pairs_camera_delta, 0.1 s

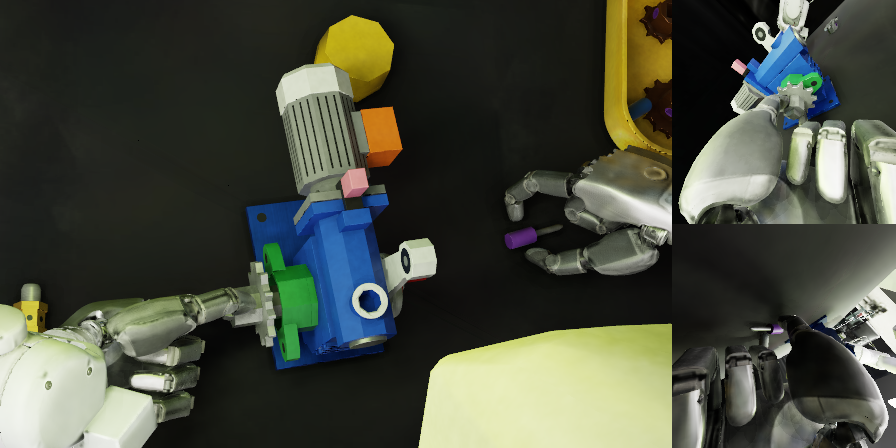R 184 11 1007, -67 37 64, 31 93 -20, 29, tips -47 -79 198, -44 -115 198, -22 -77 100, -1 -79 92, 17 -86 81. L -77 69 848, 95 -13 29, -24 28 93, 26, tips -45 81 195, -44 117 197, -21 76 100, 0 78 94, 19 84 83. Camera 900, 24 -29 -93

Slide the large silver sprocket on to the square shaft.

R: position x=+0 y=+0 z=+0 rotation rx=+0.0 ry=+0.0 rz=-0.1 grip=-2 | L: position x=+0 y=+0 z=+0 rotation rx=+0.0 ry=+0.0 rz=+0.1 grip=-26 index index_x=+0 index_y=+0 index_z=+0 middle middle_x=+0 middle_y=+0 middle_z=+0
